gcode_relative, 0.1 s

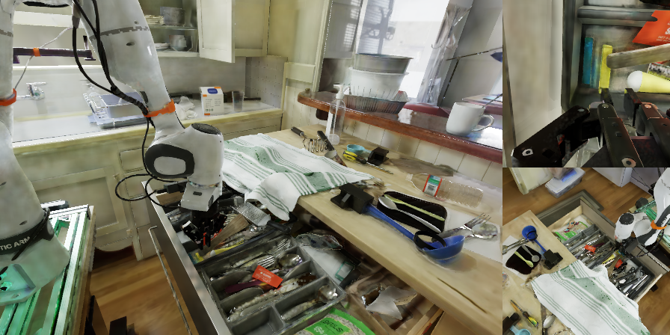R 399 -65 -107, -7 -1 -100, 98 18 -7, 19. Camera 273 -598 417, 40 80 -45, 90 -43 4

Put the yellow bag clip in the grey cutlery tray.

G91 G1 X0.5 Y-0.1 Z-3.3 A0.1 B0.1 C0.0 S18.9
